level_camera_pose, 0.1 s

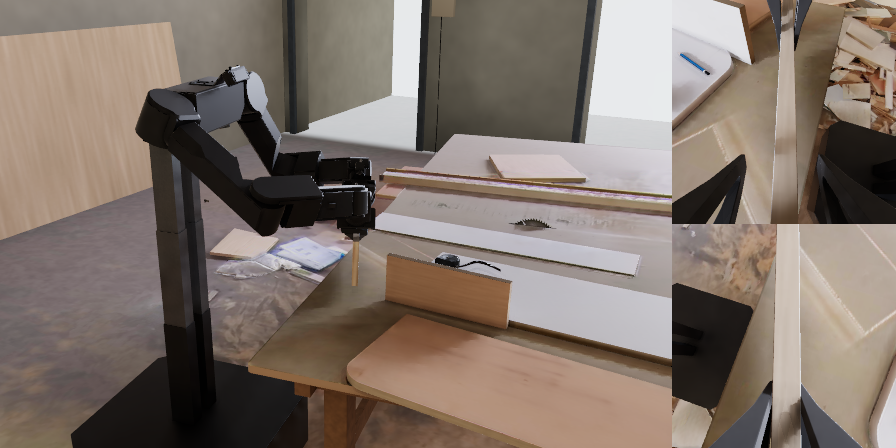R 56 693 1799, 2 82 57, 100 1 -5, 17. L 67 675 1976, -3 55 -83, -100 -3 2, 54. Camera 829, 0 34 94, 100 0 0
R514673700502582557600501495017 L517669744497555417400497502054

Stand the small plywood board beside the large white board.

R515673700502582557600501495000 L517662746497557418400499504055
